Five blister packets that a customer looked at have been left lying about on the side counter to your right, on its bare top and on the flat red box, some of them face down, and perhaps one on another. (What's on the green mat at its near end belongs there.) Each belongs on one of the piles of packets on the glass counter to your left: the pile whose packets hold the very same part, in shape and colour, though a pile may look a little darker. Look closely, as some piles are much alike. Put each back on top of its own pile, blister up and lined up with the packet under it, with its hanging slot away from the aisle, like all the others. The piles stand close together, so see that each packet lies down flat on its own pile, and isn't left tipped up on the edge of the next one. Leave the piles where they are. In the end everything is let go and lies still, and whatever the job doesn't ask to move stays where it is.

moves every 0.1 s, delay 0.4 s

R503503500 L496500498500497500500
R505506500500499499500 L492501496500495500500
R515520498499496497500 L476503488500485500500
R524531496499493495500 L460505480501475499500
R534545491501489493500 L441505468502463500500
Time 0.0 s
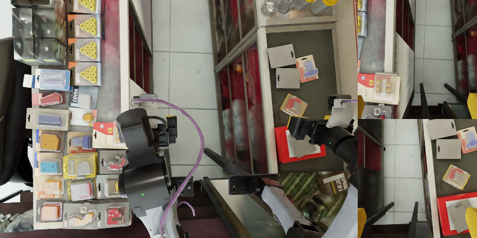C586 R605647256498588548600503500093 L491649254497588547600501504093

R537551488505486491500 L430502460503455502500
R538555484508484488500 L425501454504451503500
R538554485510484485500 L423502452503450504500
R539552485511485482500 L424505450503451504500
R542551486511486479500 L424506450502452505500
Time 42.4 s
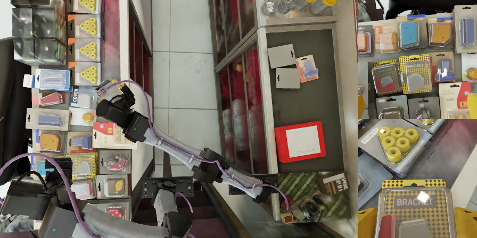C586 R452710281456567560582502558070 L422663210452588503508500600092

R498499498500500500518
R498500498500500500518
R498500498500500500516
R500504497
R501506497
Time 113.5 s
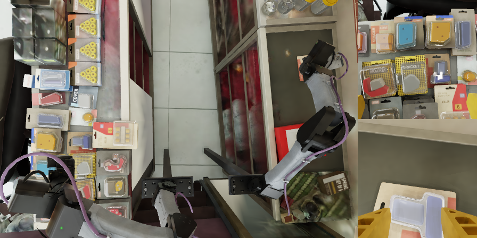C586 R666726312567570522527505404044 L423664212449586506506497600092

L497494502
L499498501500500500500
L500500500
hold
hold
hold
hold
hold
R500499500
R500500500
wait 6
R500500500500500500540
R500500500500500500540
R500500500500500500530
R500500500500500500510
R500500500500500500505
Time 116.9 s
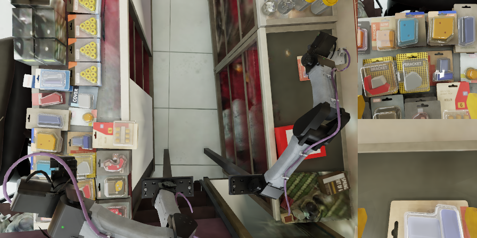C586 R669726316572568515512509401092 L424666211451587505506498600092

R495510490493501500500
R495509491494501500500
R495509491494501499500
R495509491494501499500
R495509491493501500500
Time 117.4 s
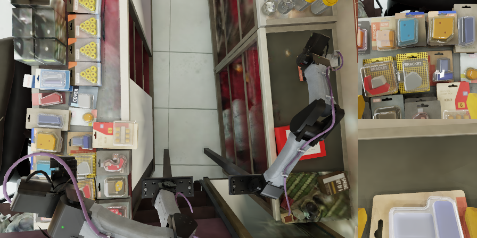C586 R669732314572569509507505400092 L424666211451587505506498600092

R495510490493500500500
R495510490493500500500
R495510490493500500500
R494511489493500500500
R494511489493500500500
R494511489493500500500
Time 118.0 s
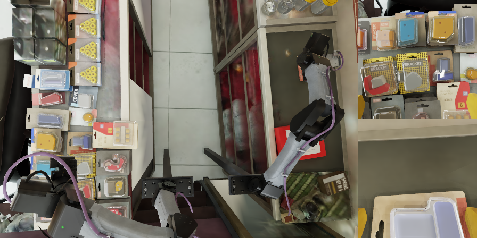C586 R669731314572569509506506400092 L424666211451587505506498600092

R494511489492500500500
R494511489492500500500
R495511490493500500500
R495510491494500500500
R495510491494500500500
R494511491494500500500
R494511491493500500500
R494511491493500501500
R494511491494500501500
R494510492494500500500
R495510493494500500500
R495510492494500500500
R495510493495500500500
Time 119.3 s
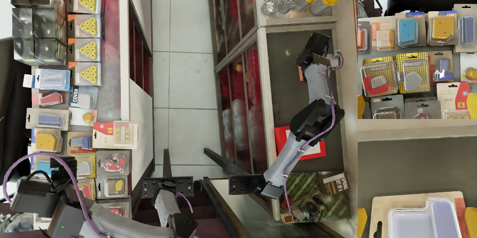C586 R669731314572569508506505400092 L424666211451587505506498600092

R495510493495500500500
R495510493495500500500
R492513490493500501500
R490515488491499501500
R489517487490499502500
R488518486489499502500
R489518486490499502500
R490516487491499501500
R492514489492499501500
R492513489492500501500
R492513489492500501500
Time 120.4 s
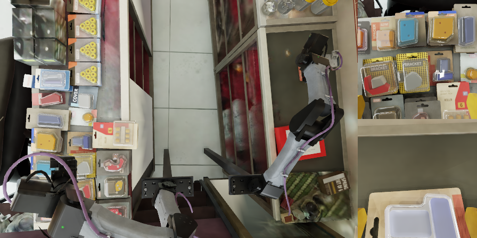C586 R668732313572569506507502400092 L424666211451587505506498600092

R493513489492500501500
R493512491493500501500
R494511492494500500500
R494509493495500500500
R494508494495500500500
R494509493495500500500
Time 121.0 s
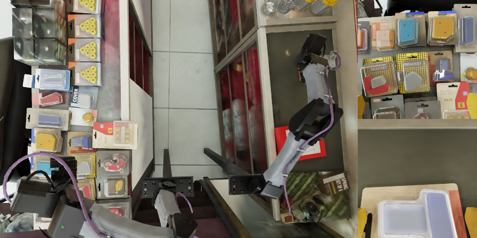C586 R667733312571570505507500400092 L424666211451587505506498600092

R494508494495500500500
R494508494495500500500
R494508494495500500500
R494508494495500500500
R495508493495500500500
R495508494496500500500
R497505496497500500500
R499502496
R499503496
R499503496
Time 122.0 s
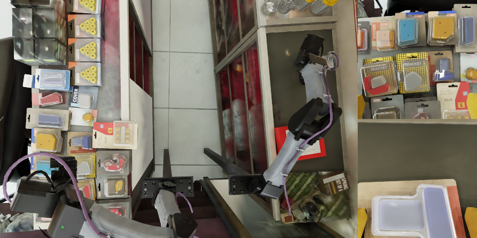C586 R666735311571571503507497400092 L424666211451587505506498600092

R499503496
R499503496
R499503496
R499503496
R499503497
R499503497
R499502498
R499502499
R499502499
R499502499
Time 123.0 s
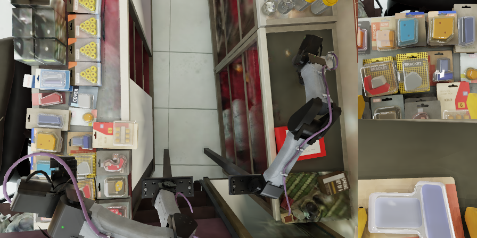C586 R666735310571570502507496400092 L424666211451587505506498600092

R499502499
R499502499
R499502499
R499502499
R500502499499500501460
R500502499499500501460
R500501499499499501470
R500501500500499501476
R500501500500499501476
R500501500500499501476
R501488502502499500490
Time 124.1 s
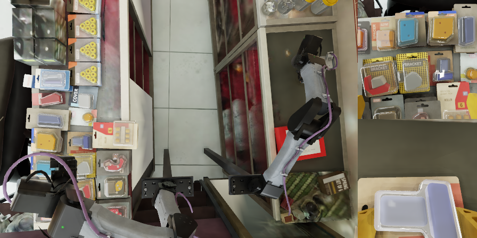C586 R665735310571570501507495400068 L424666211451587505506498600092

R501475505504499499490
R501470504505499499490
R500465503505500499490
R500460502506500499490
R500455503507499499490
R500455504507499498490
R501456506508499498490
R501462508508499498490
R501467507506499499490
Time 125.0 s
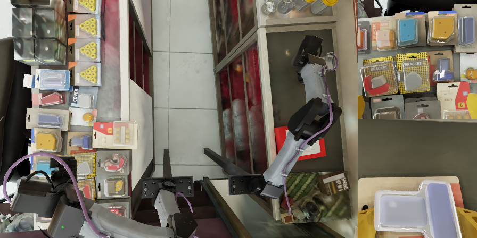C586 R665735309571570500507494400068 L424666211451587505506498600092

R501469507506499499490
R502469508507499499490
R501469508507499499490
R502469508507499499490
R502469508507499499490
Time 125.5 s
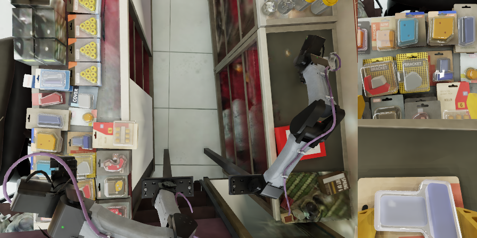C586 R665731308571570501507495400068 L424666211451587505506498600092

R502469508507499499490
R502469508507499499490
R501469508507499499490
R501471508506499499490
R501477507505500499490
R501486505503500500490
R501489504
R501488505503499500490
R501489505503499500490
R501489505503499500490
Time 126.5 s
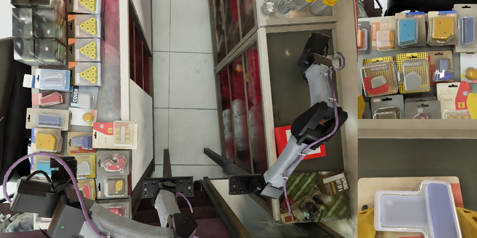C586 R665726309572569503507498400068 L424666211451587505506498600092

R501489505
R500489504
R500489504
R500489504
R500489504
R500489504
R500489504
R500490504
R500493503
R500498502
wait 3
R496500503
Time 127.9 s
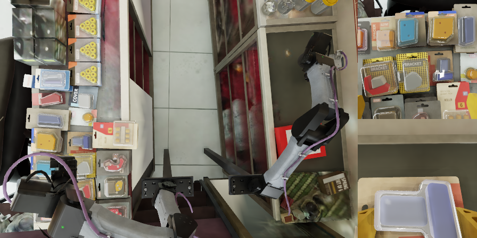C586 R665723310572569505507500400068 L424666211451587505506498600092

R493499505500497501490
R478493513499492502490
R463488521499486503490
R442481529498479505490
R428475534498474506490
R419474533497470506490
R417476530497469506490
R417479525497468505490
R417481522496468505490
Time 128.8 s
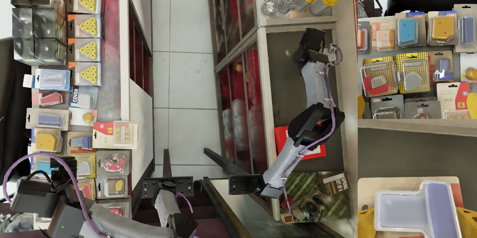C586 R654720316569571515521500402068 L424666211451587505506498600092

R416484517496467505490
R414486514496466504490
R413485512497466504490
R411484509498465504490
R410483506500465504490
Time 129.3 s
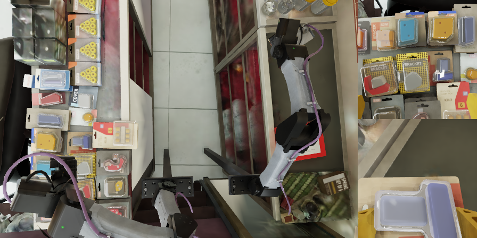C586 R624710328555575536555500417068 L424666211451587505506498600092

R409482505501465503490
R409481502503464503490
R407481501504464504490
R407480499506464505490
R406478498507464505490
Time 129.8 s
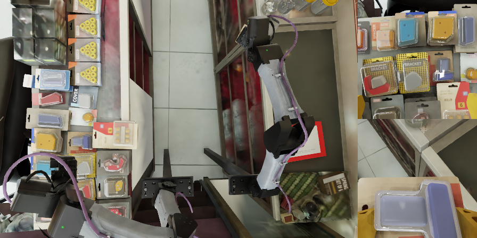C586 R586706333530580552588499452068 L424666211451587505506498600092

R405476496509464506490
R403474494510464506490
R403476490511464507490
R403478487511463507490
R404484483511464507490
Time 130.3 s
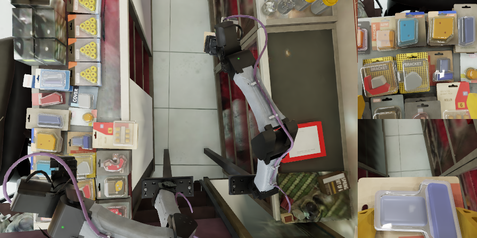C586 R552704329503582557600499495068 L424666211451587505506498600092

R405488480511464508490
R405495476510464508490
R406504472509464507490
R407513468509464507490
R409521463508465506490
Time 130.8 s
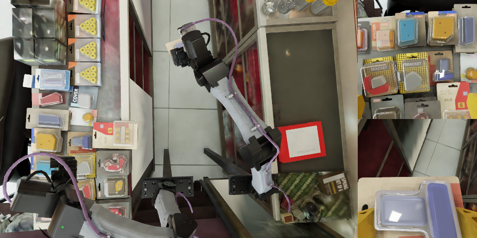C586 R517697321475577558592501539068 L424666211451587505506498600092

R411526458508465506490
R412524456508465508490
R419526456508468508490
R426528458507470509490
R443532468505476507490
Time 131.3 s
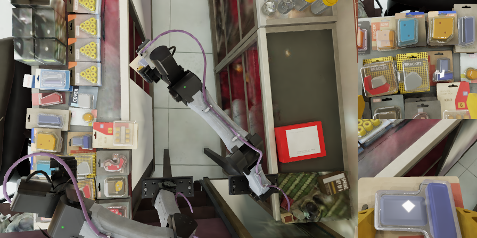C586 R484695307449571548568499574068 L424666211451587505506498600092

R456534477503481506490
R471529490502488505490
R480523498501493505490
R485516503501495506490
R486512503501496506490
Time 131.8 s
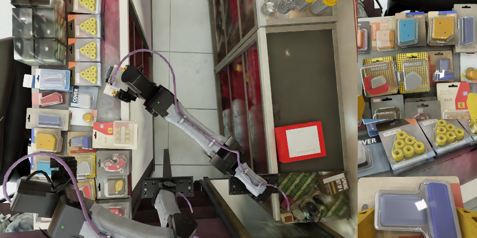C586 R459703289433567531538496592068 L424666211451587505506498600092

R486511503501496506490
R487512503501497505490
R487512503501497505490
R487513503500497505490
R488513503500497505490
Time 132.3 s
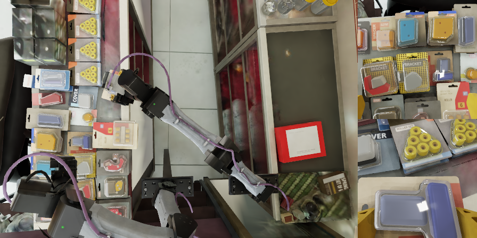C586 R456706287431567528533495594068 L424666211451587505506498600092

R488514503500497505490
R489516502500497505490
R489516502500497505490
R489516502500497505490
R490517501499497504490
R490518501499497504490
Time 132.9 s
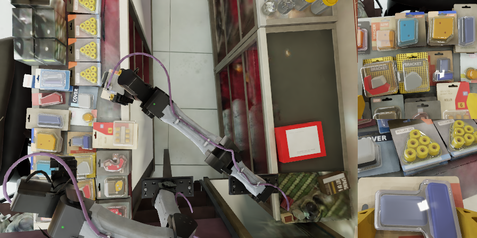C586 R455706288431567528533494594068 L424666211451587505506498600092

R490518501499497504490
R490518501499497504490
R490518501499497504490
R490518501499497504490
R492517501499497503490
R494512501
R496502502
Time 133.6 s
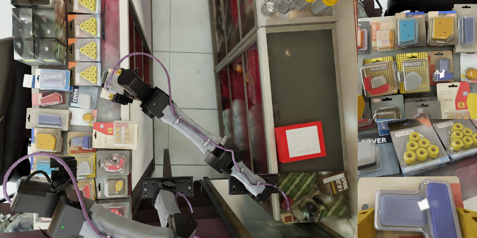C586 R455705288430565528533494594068 L424666211451587505506498600092

R496493503502500503490
R496491504502500503490
R496492503502500503490
R497492504
R497492503
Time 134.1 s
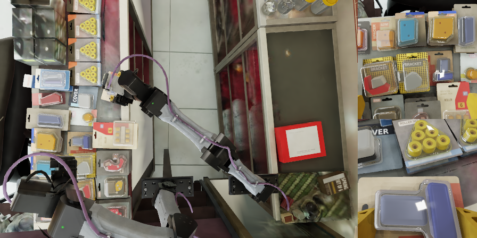C586 R453712287429566525530497595068 L424666211451587505506498600092

R498493503
R498493503
R499500502500500501490
R500507500500500499490
R499514501
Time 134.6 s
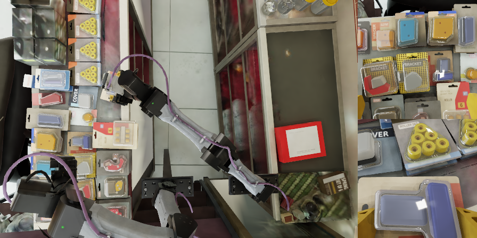C586 R453711287428565525530496595068 L424666211451587505506498600092

R499521502499500498490
R499523502
R499520503
R499509503500500499490
R498500503
R497496504
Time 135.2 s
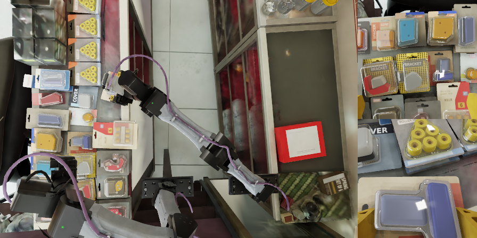C586 R453715287429566525530497595068 L424666211451587505506498600092

R499497503
R500499502500500500518
R501501501500500500518
R501502501500500500516
R501502501
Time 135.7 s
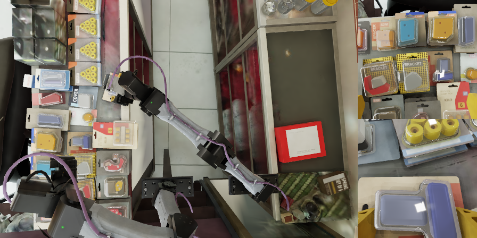C586 R453719288430567524530497595068 L424666211451587505506498600092

R501502501
R501502500
R501502500
R501502500
R502503501
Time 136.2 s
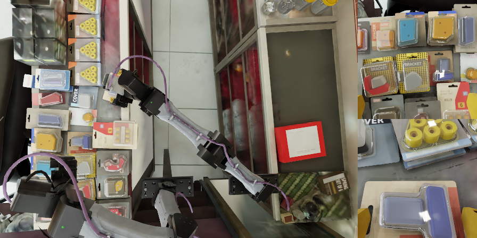C586 R452718288429566524530497595085 L424666211451587505506498600092

R502502501
R502500501 L501501504501500499500
R502498500 L502503508501501498500
R503488500 L506508526504502493500
R505479499501500501500 L510514541506503489500
R511464499501501501500 L517523564507506483500
R517450500502502501500 L525531575506506478500
R530432506503505500500 L530536580503506477500
R544421512503508499500 L532539579500506478500
R566427519502513495500 L533541576497505480500
R583441524500517491500 L533543574495505483500
R595459525498520488500 L533545572495505486500
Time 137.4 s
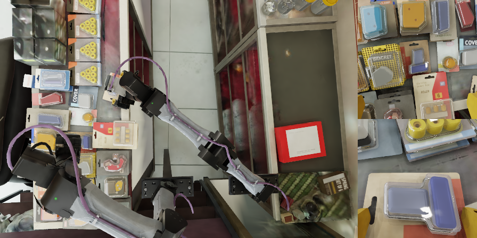C586 R455717286431568523530498595085 L428671231463592513515492599092

R599472523496522486500 L534547570495505487500
R602480518495523486500 L534548566496504488500
R602481514494524487500 L532549564497503489500
R603481509494525489500 L529546549497501490500
R603479506494527490500 L524542538497500491500
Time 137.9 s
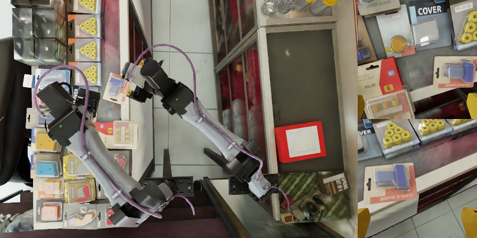C586 R478694293436570533543496590085 L439687264481597513527492596092

R604481501494528491500 L516530522498498493500
R604483497494529492500 L509521513499498495500
R604485490494530494500 L507513506499498497500
R604486486494531495500 L506510504499498497500
R603485479495533496500 L507510503498499497500
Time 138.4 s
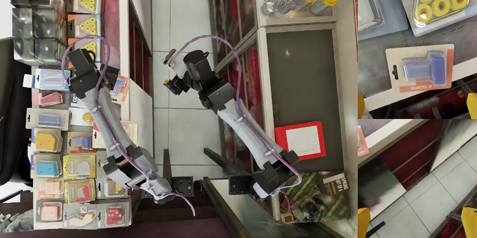C586 R514689299455578543565496576085 L450703284493599509533494594092

R601485475495534497500 L507510503498499497500
R598484467496535499500 L507510503498499497500
R595484463496536500500 L507510502498499497500
R582486460497533501500 L507510502498499497500
R570488460498530501500 L507511502498500497500
